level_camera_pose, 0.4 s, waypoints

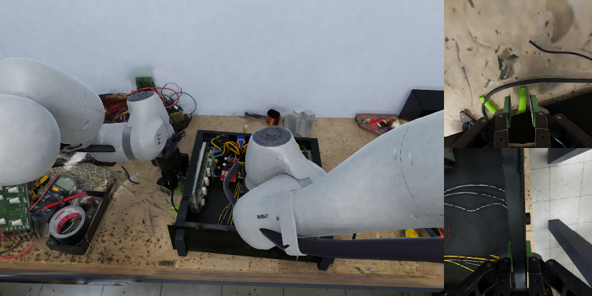R 86 727 369, 2 100 -6, -12 -6 -99, 18. L -146 804 586, 18 98 -10, 47 0 88, 32. Camera 833, -1 73 68, 100 2 0
R521682342502600494488494401018 L464701397518598490547500588032

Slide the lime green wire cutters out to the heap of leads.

R520673345501600493487493401000 L463702397518598490548500588031
